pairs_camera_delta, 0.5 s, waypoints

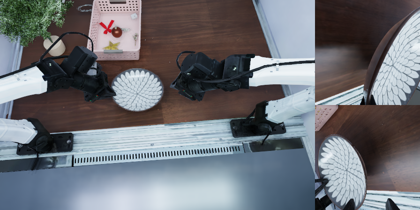R 68 -58 783, -53 8 84, 75 51 42, 35. L -162 -41 826, 59 25 77, 76 -49 -43, 2. Camera 843, -1 -39 -92

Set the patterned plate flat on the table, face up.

R: position x=-11 y=-2 z=-8 rotation rx=+0.2 ry=-2.0 rz=+1.4 grip=-1 | L: position x=+13 y=-28 z=-8 rotation rx=+6.5 ry=+1.2 rz=-1.2 grip=-2
